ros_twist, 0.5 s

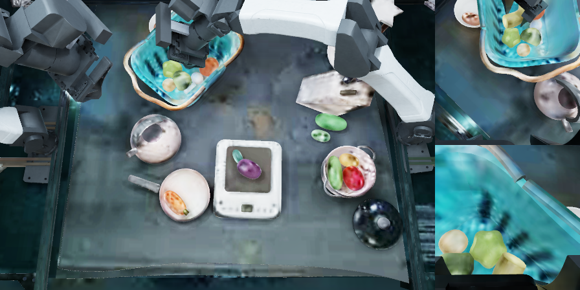R 222 94 29, 7 58 -81, 100 1 9, 49. L 79 299 171, 27 -30 -91, -76 -65 0, 62. Camera -233 30 801, 27 -1 -96, -3 -100 0

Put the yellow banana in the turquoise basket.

right_twist: {linear: {x: -0.016, y: -0.040, z: 0.139}, angular: {x: 0.00, y: 0.02, z: -0.02}}
right_gripper: {position: 0.049}
left_twist: {linear: {x: 0.000, y: 0.000, z: 0.000}, angular: {x: 0.00, y: 0.00, z: 0.00}}
left_gripper: {position: 0.062}
